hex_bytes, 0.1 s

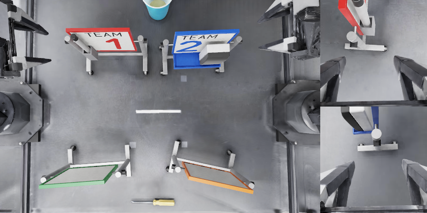R 238 502 189, -56 83 -2, -2 1 100, 56. L -265 492 156, 53 84 11, 8 7 -99, 56. Camera 722, 0 100 4, 100 0 0

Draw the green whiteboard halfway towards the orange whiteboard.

8008008008008008000007EA89B7BB8087DE7F1000
